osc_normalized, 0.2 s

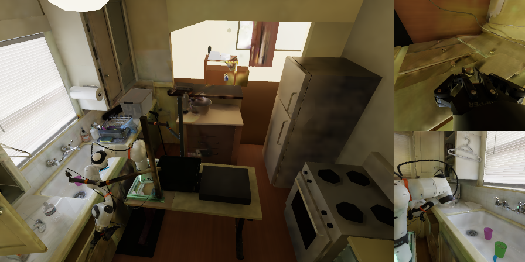R 182 654 -147, 37 42 -83, -2 90 44, 30. Camera -690 1269 1427, 10 -81 -57, -99 -13 0

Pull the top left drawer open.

[-0.203, -0.005, -0.001, 0.005, 0.075, 0.036, 1.00]
